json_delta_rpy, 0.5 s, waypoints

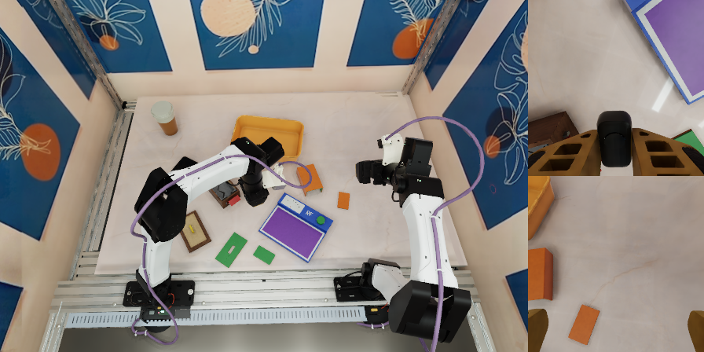R 295 -334 201, 70 7 -71, 8 -100 -1, 90. L 263 25 88, 1 -1 -100, -94 -35 0, 19. Camera -172 -12 961, 51 0 -86, -2 -100 -2

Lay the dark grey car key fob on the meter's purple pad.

{"right": {"position": {"x": 0.0, "y": 0.1, "z": 0.0}, "grip": 0.97}, "left": {"position": {"x": -81.5, "y": -116.0, "z": -31.5}, "rotation": {"roll": 0.4, "pitch": 0.1, "yaw": -30.5}, "grip": 0.16}}
